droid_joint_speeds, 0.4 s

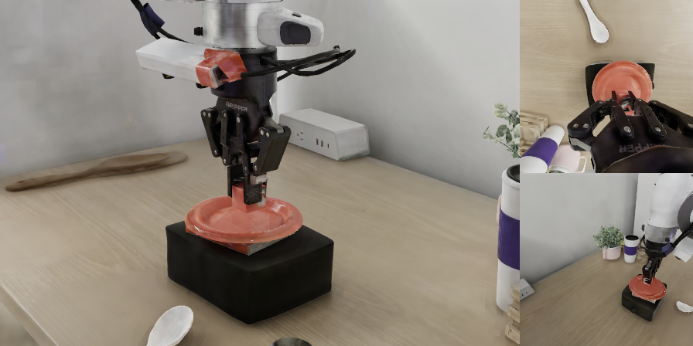R joints 15 23 -4 -113 2 136 9, 602 120 127, -1 -1 -100, 0 100 -1, 28. Camera 103 -537 426, 59 74 -32, 78 -62 0

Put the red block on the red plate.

[0.00, 0.05, 0.01, 0.00, 0.00, 0.06, 0.00, 1.00]
